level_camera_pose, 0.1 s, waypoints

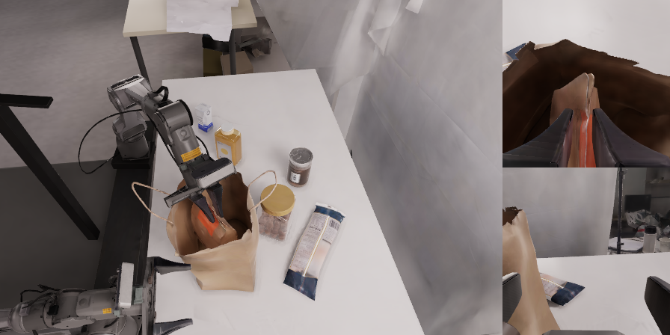R -138 684 230, 99 4 13, 13 9 -99, 100. L -84 624 382, 34 78 -52, -82 -3 -57, 14. Camera 902, 0 77 63, 100 0 0
R466671308599504513513509401100 L479656346534578448418497443014

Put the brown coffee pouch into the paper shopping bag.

L482666345535581452423496436000
